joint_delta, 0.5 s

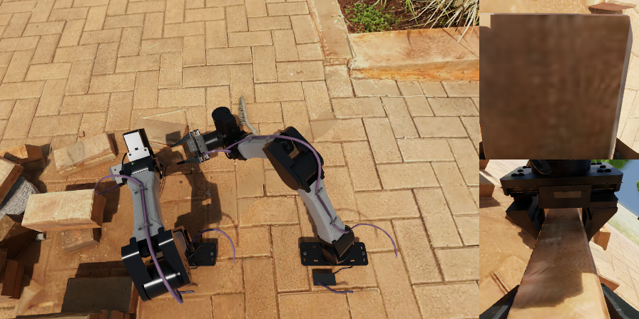R joints 43 132 82 38 -67 -44, 284 250 161, -36 93 -8, 77 34 53, 50. L joints 20 61 42 -38 -9 -91, 251 352 150, 46 34 -82, 77 30 56, 50. Camera -170 34 966, 47 2 -88, 0 -100 -2

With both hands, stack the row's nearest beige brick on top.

R500496505519522502461 L498503502519489505460
